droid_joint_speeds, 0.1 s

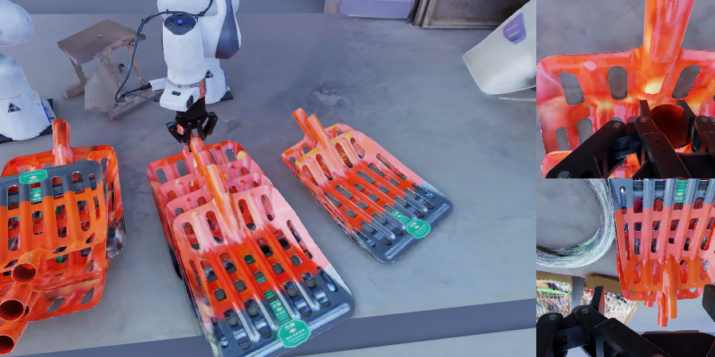R joints -4 -64 -7 -160 -3 126 -9, 346 -362 398, 49 -2 -87, 0 100 -2, 88. L joints -5 -1 -14 -146 0 144 -24, 423 153 119, -1 0 -100, -6 100 0, 29. Camera 1268 -22 809, -65 31 -69, 40 92 4

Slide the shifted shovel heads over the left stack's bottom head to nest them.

[0.00, 0.00, 0.00, 0.00, 0.00, 0.00, 0.00, 0.01, 0.06, 0.31, 0.05, 0.26, 0.19, 0.12, -0.03, 1.00]
